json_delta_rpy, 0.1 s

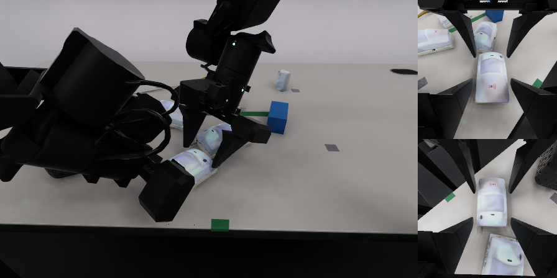R 210 17 36, -36 36 -86, 71 71 0, 74. L 160 69 36, 49 -49 -72, -71 -71 0, 72. Camera -98 2 293, 80 1 -60, 1 -100 0

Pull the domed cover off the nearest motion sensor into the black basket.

{"right": {"position": {"x": -2.8, "y": 2.2, "z": -7.5}, "grip": 0.91}, "left": {"position": {"x": 0.3, "y": 0.0, "z": -3.3}, "rotation": {"roll": 0.1, "pitch": 0.0, "yaw": 0.0}, "grip": 0.85}}
